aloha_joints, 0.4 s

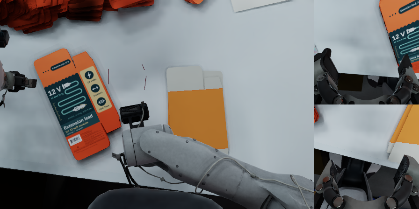R joints -39 -79 10 -89 -44 57 88, 274 32 70, -3 2 -100, 32 -95 -3, 112. L joints -28 -43 69 -91 -48 16 -23, 409 396 122, 15 2 -99, 13 -99 -1, 112. Camera 193 -2 1316, 17 2 -98, 13 -99 0
[-0.482, -0.748, 1.211, -1.581, -0.831, 0.280, -0.403, 0.93, -0.686, -1.374, 0.170, -1.559, -0.764, 0.998, 1.528, 0.93]

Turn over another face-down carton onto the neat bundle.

[-0.482, -0.748, 1.211, -1.581, -0.831, 0.280, -0.403, 0.94, -0.691, -1.370, 0.173, -1.571, -0.779, 1.000, 1.530, 0.90]
